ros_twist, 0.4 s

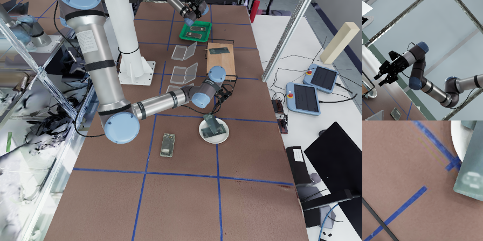R 545 -352 151, 1 38 -92, -68 -68 -29, 51. L 417 247 352, 0 -100 1, -64 1 77, 88. Camera 418 -1109 991, -3 56 -83, 100 7 1

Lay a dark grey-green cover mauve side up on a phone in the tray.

right_twist: {linear: {x: -0.001, y: 0.001, z: 0.001}, angular: {x: -0.01, y: 0.00, z: 0.00}}
right_gripper: {position: 0.051}
left_twist: {linear: {x: 0.000, y: 0.000, z: 0.000}, angular: {x: 0.00, y: 0.00, z: 0.00}}
left_gripper: {position: 0.088}
